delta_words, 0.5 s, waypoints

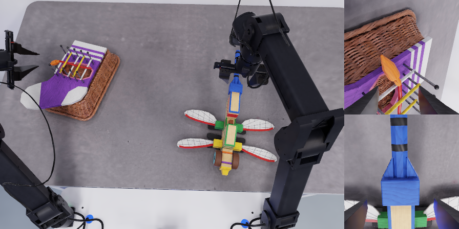R 204 677 396, 1 100 3, 99 0 -17, 61. L -435 685 483, 55 66 51, 20 -70 69, 36. Camera 824, 0 92 39, 100 0 0

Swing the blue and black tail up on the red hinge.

R down 13 near 4 tipnear 1 open 1 L right 0 tipaway 0 open 1
